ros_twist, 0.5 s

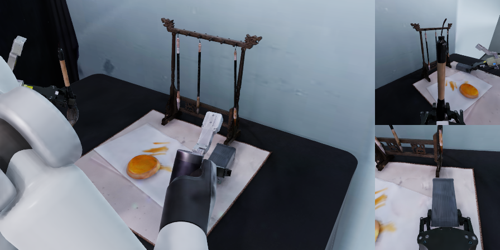R 528 -163 39, 79 19 -58, 24 -97 0, 60. L 392 285 176, 73 -60 -33, -64 -77 -1, 24. Camera -110 -555 657, 67 52 -53, 61 -79 0

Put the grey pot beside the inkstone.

right_twist: {linear: {x: -0.002, y: 0.004, z: 0.039}, angular: {x: -0.01, y: 0.00, z: 0.00}}
right_gripper: {position: 0.046}
left_twist: {linear: {x: 0.000, y: 0.000, z: 0.000}, angular: {x: 0.00, y: 0.00, z: 0.00}}
left_gripper: {position: 0.000}
